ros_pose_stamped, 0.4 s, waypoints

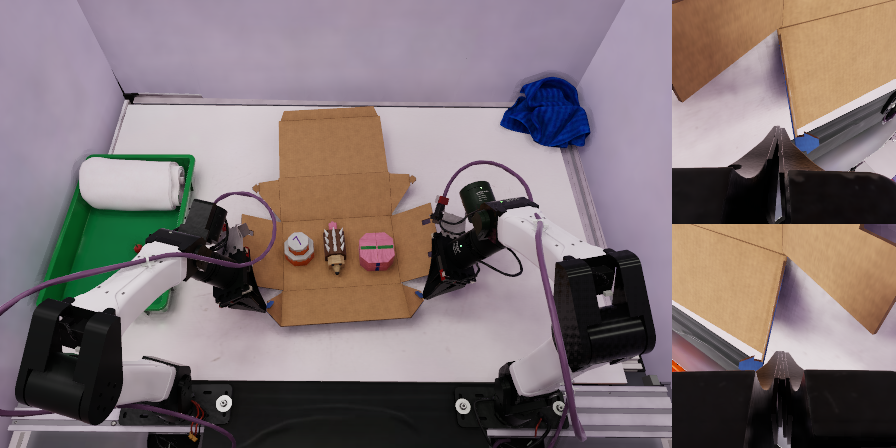R 207 -164 62, -3 57 -82, 10 -82 -56, 0. L 177 159 60, 10 -54 -83, 10 -83 55, 0. Camera -178 9 943, 52 1 -85, 1 -100 0
right_pose: {position: {x: 0.2071, y: -0.1639, z: 0.0618}, orientation: {x: -0.954, y: -0.052, z: -0.001, w: 0.296}}
right_gripper: {position: 0.0000}
left_pose: {position: {x: 0.1765, y: 0.1589, z: 0.0604}, orientation: {x: 0.956, y: 0.065, z: 0.035, w: 0.285}}
left_gripper: {position: 0.0000}

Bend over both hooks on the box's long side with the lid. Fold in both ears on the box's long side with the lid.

right_pose: {position: {x: 0.2283, y: -0.1990, z: 0.0928}, orientation: {x: -0.962, y: -0.041, z: -0.012, w: 0.268}}
left_pose: {position: {x: 0.1801, y: 0.1971, z: 0.0804}, orientation: {x: 0.962, y: 0.051, z: 0.029, w: 0.267}}
